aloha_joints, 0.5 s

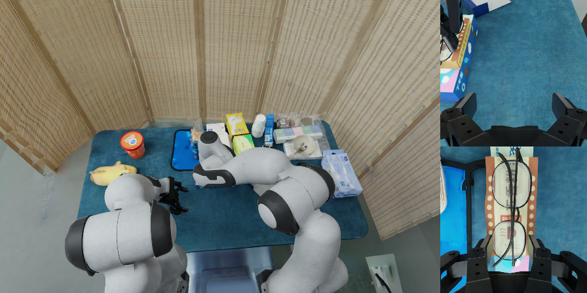R joints 21 21 14 -122 -8 142 80, 470 84 95, 0 0 -100, -99 -10 0, 40. L joints 32 -8 -21 -163 -65 126 104, 329 181 115, 7 -70 -71, -99 -11 0, 85. Camera -84 47 1225, 54 -1 -84, 3 -100 3
[0.553, -0.145, -0.364, -2.841, -1.142, 2.191, 1.815, 1.00, 0.369, 0.374, 0.249, -2.121, -0.143, 2.479, 1.397, 0.47]

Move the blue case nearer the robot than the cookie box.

[0.553, -0.145, -0.364, -2.841, -1.142, 2.191, 1.815, 1.00, 0.231, 0.251, 0.261, -2.207, -0.101, 2.441, 1.046, 0.48]
